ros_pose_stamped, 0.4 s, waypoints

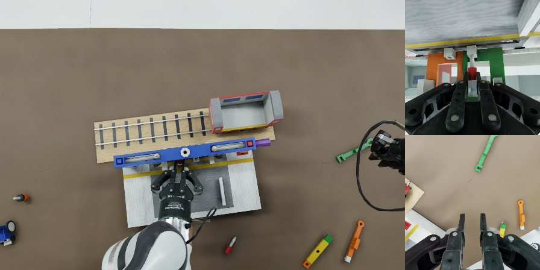R 494 -384 260, -1 0 -100, -64 -77 1, 20. L 491 67 122, 85 -3 -52, 4 100 1, 15. Camera 454 15 873, 15 -1 -99, 0 -100 1
right_pose: {position: {x: 0.4945, y: -0.3841, z: 0.2595}, orientation: {x: 0.941, y: -0.339, z: -0.002, w: 0.003}}
right_gripper: {position: 0.0201}
left_pose: {position: {x: 0.4914, y: 0.0669, z: 0.1220}, orientation: {x: 0.020, y: 0.871, z: -0.004, w: 0.491}}
left_gripper: {position: 0.0155}

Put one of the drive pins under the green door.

right_pose: {position: {x: 0.4945, y: -0.3838, z: 0.2594}, orientation: {x: 0.941, y: -0.339, z: -0.003, w: 0.002}}
right_gripper: {position: 0.0197}
left_pose: {position: {x: 0.4907, y: 0.0682, z: 0.1058}, orientation: {x: 0.013, y: 0.879, z: 0.000, w: 0.476}}
left_gripper: {position: 0.0000}
